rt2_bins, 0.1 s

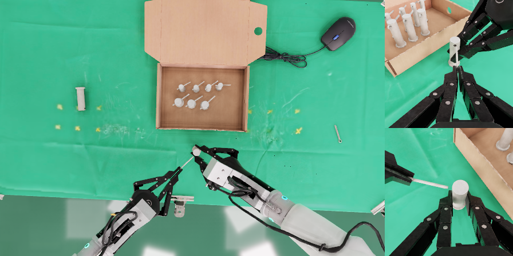R 358 -3 28, 36 64 -68, 87 -49 0, 19. L 307 48 61, 62 -65 -44, -72 -70 0, 3. Camera 455 -1 871, -4 1 -100, 1 -100 -1

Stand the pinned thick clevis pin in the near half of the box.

0 128 128 128 128 128 128 255 128 128 128 128 128 128 255
